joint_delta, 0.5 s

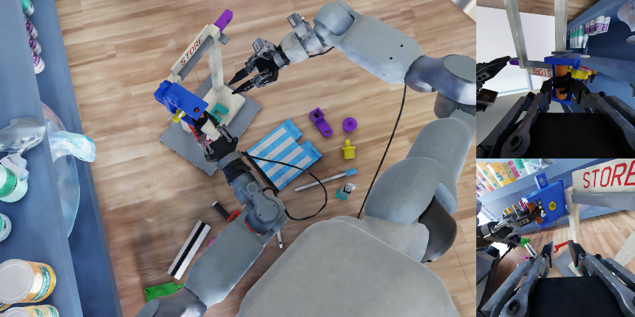R joints -41 26 -9 67 53 1 -69, 476 -315 330, 33 85 -42, 86 -45 -23, 30. L joints 34 -86 61 -82 152 11 73, 474 -190 360, 97 -23 1, 23 97 -1, 34. Camera 116 44 1433, 19 -20 -96, -72 -69 0

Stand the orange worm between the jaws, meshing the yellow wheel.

R500500500500500500500501 L498501498506503505498515
